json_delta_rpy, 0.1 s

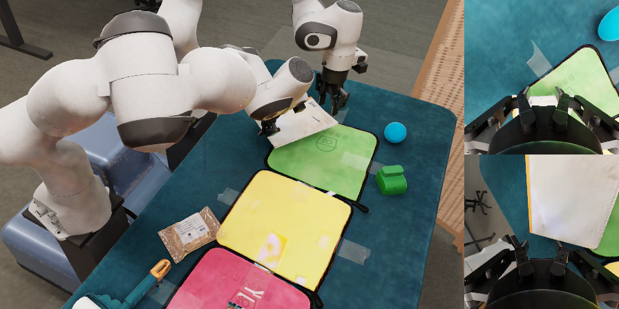R 268 233 70, -43 25 -87, 72 -49 -49, 59. L 428 412 68, 1 -4 -100, 82 -57 3, 55. Camera 653 -623 904, -34 61 -72, 87 48 0

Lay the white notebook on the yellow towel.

{"right": {"position": {"x": 3.8, "y": -10.6, "z": -0.2}, "rotation": {"roll": 0.2, "pitch": 0.0, "yaw": 0.0}}, "left": {"position": {"x": 3.5, "y": -9.8, "z": -0.1}, "rotation": {"roll": 0.2, "pitch": 0.1, "yaw": 0.1}}}
